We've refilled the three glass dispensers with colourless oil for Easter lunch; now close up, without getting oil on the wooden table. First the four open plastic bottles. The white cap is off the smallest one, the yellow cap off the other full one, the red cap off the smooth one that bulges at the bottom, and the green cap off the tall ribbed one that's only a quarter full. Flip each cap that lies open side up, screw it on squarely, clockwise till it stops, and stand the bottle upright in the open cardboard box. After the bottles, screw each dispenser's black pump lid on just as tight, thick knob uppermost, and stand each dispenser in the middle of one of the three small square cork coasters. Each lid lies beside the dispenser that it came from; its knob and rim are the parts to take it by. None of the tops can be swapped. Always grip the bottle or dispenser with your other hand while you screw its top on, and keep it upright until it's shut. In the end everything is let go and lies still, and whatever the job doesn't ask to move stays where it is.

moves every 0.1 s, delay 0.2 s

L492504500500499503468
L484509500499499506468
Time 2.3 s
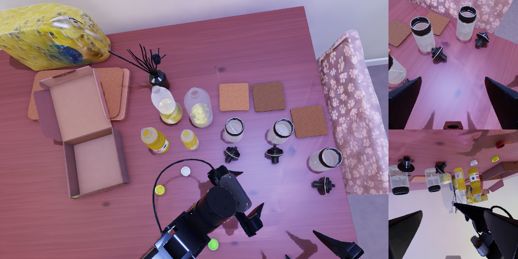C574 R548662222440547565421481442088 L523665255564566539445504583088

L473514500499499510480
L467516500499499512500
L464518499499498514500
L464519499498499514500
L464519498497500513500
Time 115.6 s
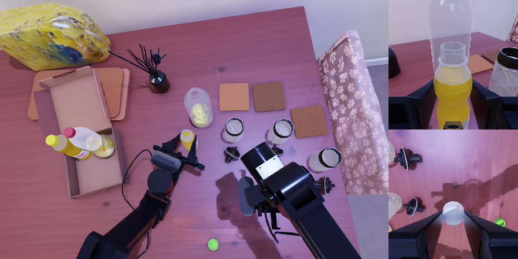C574 R532669253500600500503500400029 L478685295537516592407501537041

L522482469503508498490
L522485467503508498490
L516486478503506498490
L515486478504508498490
L515489472504510498490
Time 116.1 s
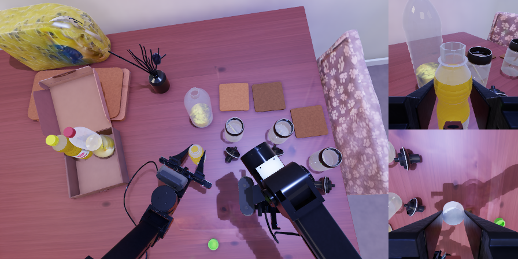C574 R532669253500600500503500400029 L487681283546516587411501546041

L519490467504511498490
L522487465504513497490
L521486466504512497490
L520487466504512497490
R498501497500499500490 L521489466504511498490
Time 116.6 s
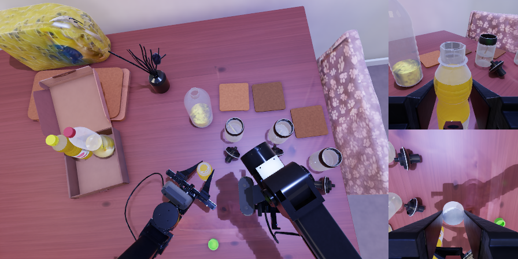C574 R532669253500600500503500400029 L494681269558517580419502559041

R497502495500498500490 L522489467504510497490
R496502494 L522488468504510497490
R493500491501496501490 L522490469504509497490
R490499488501494501490 L522492469504508497490
R488499487501493501490 L522494470503507497490
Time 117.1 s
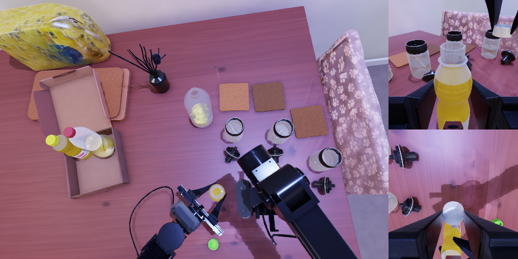C574 R530670251501600499505499400029 L504682253571517569430502572041

R480498484501491501490 L520497473503506497490
R474496482501489501490 L518500475503505496490
R481496487500492501490 L511498484503503496490
R484496490500494500490 L506494493503501496490
R485497491500495499490 L503493499503500496490
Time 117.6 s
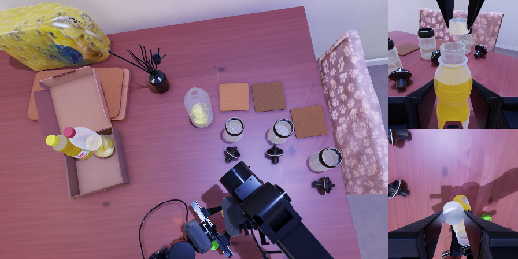C574 R522669243500600500519500402029 L513685239578517560439501579041

R487498492500495500490 L503495499502500497490
R491499492500497500490 L502495499502500497490
R492499493500497499490 L502497499502500497490
R492499493 L502497499502500497490
R495500494500498500490 L501497499
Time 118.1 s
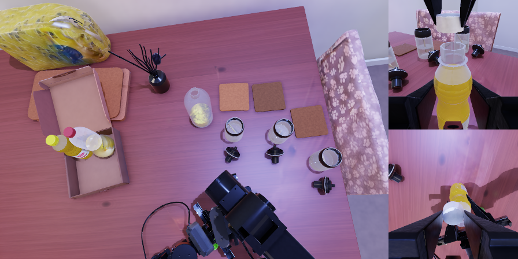C574 R516668239500600499526500404029 L514686238579515560439501579041

R496501495500499500490 L500498499
R495501495500498500490 L500498499
R496499497 L500498499
R497500497501499500490 L501498499
R496500496501498500490
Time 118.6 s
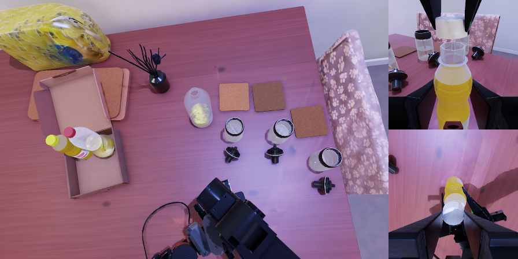C574 R513668236500600499530499405029 L514686239579513560439501579041

R496500496
R497500498
R499500499
hold
hold
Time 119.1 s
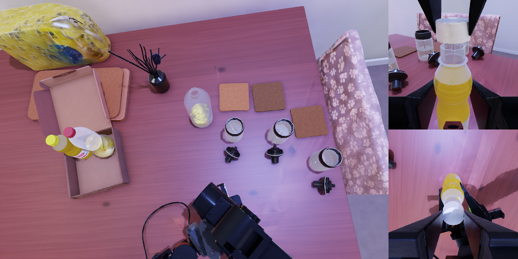C574 R511669234500600499533499406029 L514686238579512560439501579041

hold
hold
hold
hold
hold
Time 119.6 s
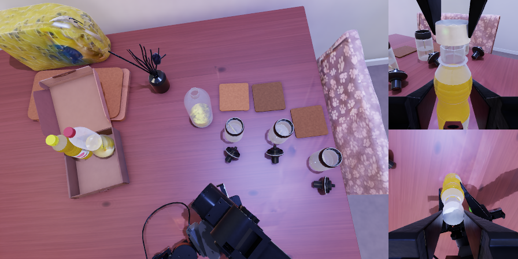C574 R511669234500600499532499405029 L514686238579512560439501579041

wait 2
R500502500
R500506500499501500490
R499509500
R499510501
R499508500
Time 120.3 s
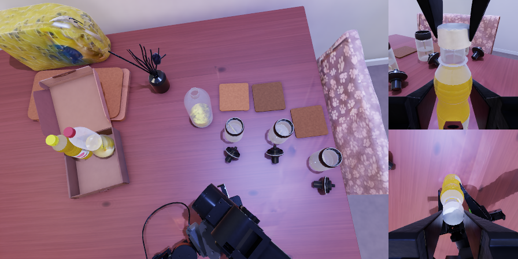C574 R511670234501600499532499405029 L514686238579512560439501579041

R498505500
R499505500
R499507499
R499508499499512500490
R499508499498524500490
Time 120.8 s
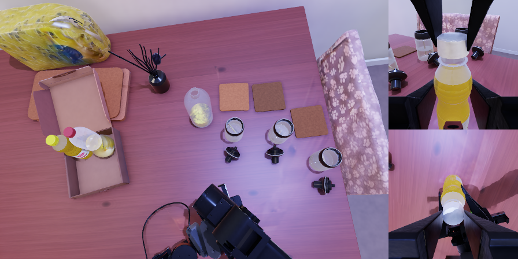C574 R511672234500600500532500405029 L514686238579512560439501579041

R499509499497532499490
R499509499497533499490
R499510499497534499490
R499510499497534499490
R499510499497534499490
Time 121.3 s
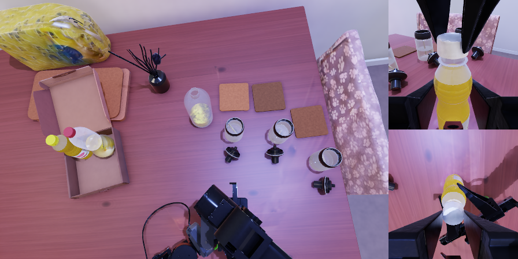C574 R511672234499600501494501400029 L514686238579512560439501579041

R499510499497534499490
R499510499497535499490
R499510500497535499490
R499511500497534499490
R499510500497534499490
